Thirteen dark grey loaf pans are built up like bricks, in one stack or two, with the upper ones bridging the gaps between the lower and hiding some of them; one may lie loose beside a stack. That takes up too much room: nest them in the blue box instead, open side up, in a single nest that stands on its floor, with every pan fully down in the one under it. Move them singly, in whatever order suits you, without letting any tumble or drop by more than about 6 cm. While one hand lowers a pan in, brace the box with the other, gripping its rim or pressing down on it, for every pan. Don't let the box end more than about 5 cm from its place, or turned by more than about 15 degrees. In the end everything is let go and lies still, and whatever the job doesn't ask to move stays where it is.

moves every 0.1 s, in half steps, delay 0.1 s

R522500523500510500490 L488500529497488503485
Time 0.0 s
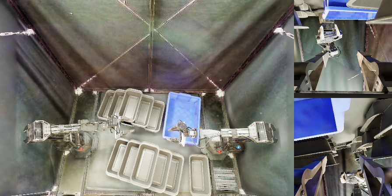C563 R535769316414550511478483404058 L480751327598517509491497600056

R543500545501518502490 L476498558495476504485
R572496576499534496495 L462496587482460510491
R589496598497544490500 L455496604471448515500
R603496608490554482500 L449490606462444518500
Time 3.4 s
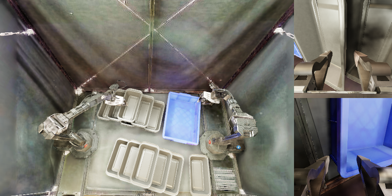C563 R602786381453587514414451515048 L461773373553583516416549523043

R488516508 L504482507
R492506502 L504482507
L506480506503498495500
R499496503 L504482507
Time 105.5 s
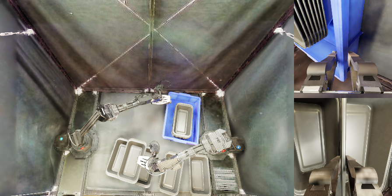C563 R490776274452586516417449522008 L545789384564574522423561519016

R498486501
R496484499
R497484499
R499488503
R497484499
R496484501
R499486503
R499486503
R496486501
R498486501
R496486501
R497484499
R498486501
R498486501
R496484501
R498486501
R496484501
R498484501
R496484501
R496484501
R498486501
R499486503
R498486501
R498486501
R496484501
R498486501
R498486501
R496484501
R519474519
R542464539
R568456569
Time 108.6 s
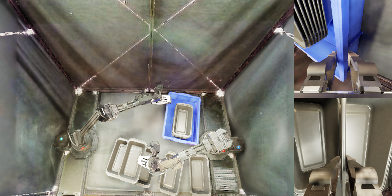C563 R493775276452586515417449522008 L545789384564574522423561519016

R583454591
R592450605499498503493
R597452608498494501493
R602450604497490499493
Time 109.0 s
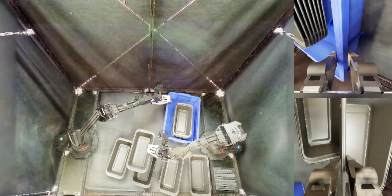C563 R508767293451586514416449520008 L545789384564574522423561519016

R604450597497486499493
R607448594497488499493
R608450592497490499493
R611452587496496499493
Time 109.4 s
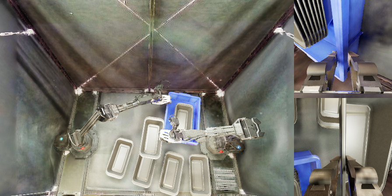C563 R526756311450586510415449512008 L545789384564574522423561519016

R615456586
R619468580495506497493
R621474579495510497493
R618494570493510498493
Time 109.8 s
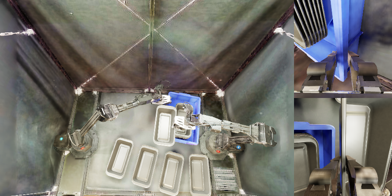C563 R547748327450586510415449513008 L545789384564574522423561519016

R611512561493506498493
R600534552492504500493
R592552545492502500493
R581578538492502500493
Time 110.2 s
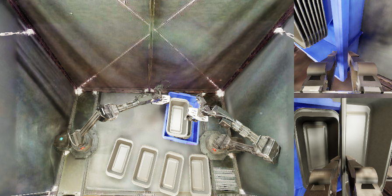C563 R567752338451587510415450515008 L545789384564574522423561519016

R575598531492502502493
R550606520492504502493
R528604510493504504493
R506588500493502504493
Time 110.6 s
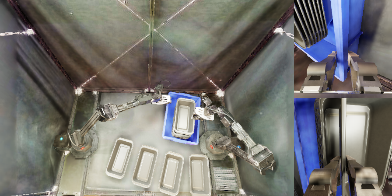C563 R578768343451587510415450515008 L545789384564574522423561519016

R499574498492502502493
R497546499494502502493
R496524499
R495512497
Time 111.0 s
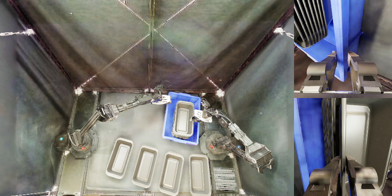C563 R578776343451586509415450516008 L545789384564574522423561519016

R497510497
R495508497
R495508497
R495508497
R495506497
R495506497
R495506497
R495508497
R495506497
R495506497
R495506497
R505490496494500502526
R513472494494500502526
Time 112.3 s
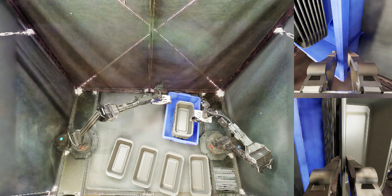C563 R578776342450586508415450516013 L545789384564574522423561519016

R499458504496502501519
R479452513
R443444512
R419440509500496500500
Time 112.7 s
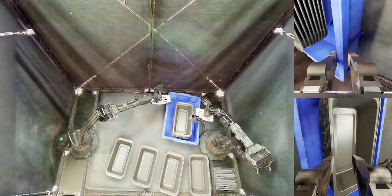C563 R576769343450586508416450519032 L545789384564574522423561519016

R396444491
R384450478504498499500
R380466452
R384478436504496499500
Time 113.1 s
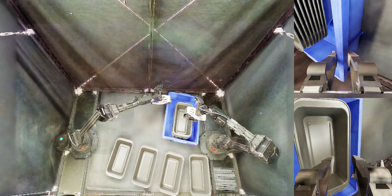C563 R558760339451587508415450520032 L545789384564574522423561519016

R392496416504494501500
R396508403506494500500
R403520386506494500500
R409526376506494500500
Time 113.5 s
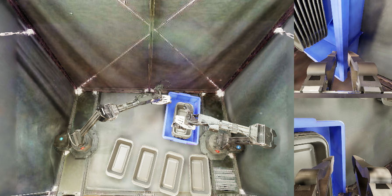C563 R541762322452587509415451519032 L545789384564574522423561519016

R419534370505498503500
R428538370505502503500
R435544367506502505500
R440548364506504505500
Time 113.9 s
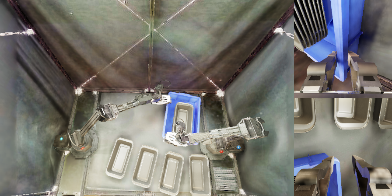C563 R529770299452587512416451521032 L545789384564574522423561519016

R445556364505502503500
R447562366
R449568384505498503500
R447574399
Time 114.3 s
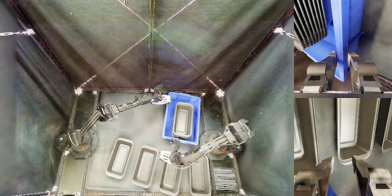C563 R520782276452587515416450523032 L545789384564574522423561519016

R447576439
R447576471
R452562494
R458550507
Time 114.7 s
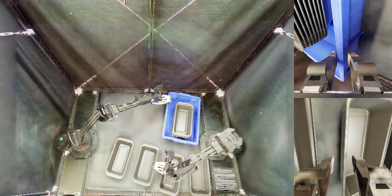C563 R513794268452586515416449521032 L545789384564574522423561519016

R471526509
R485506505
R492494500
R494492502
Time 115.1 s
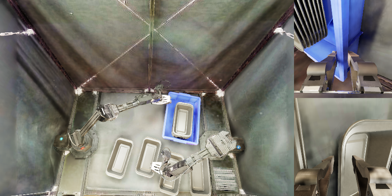C563 R510800269452586515416449520032 L545789384564574522423561519016

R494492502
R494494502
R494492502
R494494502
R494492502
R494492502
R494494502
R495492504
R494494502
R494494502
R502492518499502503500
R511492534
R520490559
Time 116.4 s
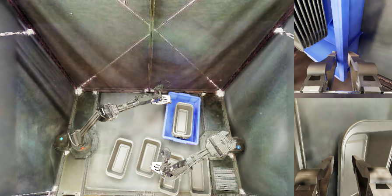C563 R510800270451586515416449521032 L545789384564574522423561519016

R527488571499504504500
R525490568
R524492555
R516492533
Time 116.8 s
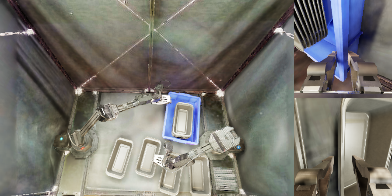C563 R514799281450585515418448523032 L545789384564574522423561519016

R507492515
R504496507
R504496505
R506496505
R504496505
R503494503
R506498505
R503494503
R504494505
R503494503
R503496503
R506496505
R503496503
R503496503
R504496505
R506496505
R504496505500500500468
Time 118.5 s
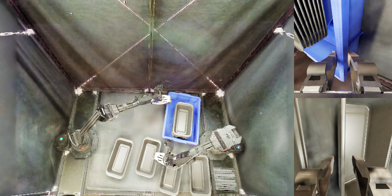C563 R514799282450585515418448523032 L545789384564574522423561519016

R504496505500500500468
R504494505502500499482
R502494506502500499495
R501494504503500501495
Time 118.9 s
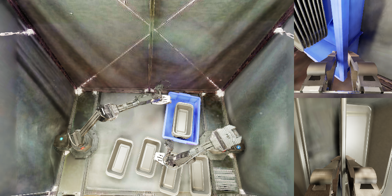C563 R515799282451586515418448523006 L545789384564574522423561519016

R501492504501500502495
R501474504
R501458504
R501426502
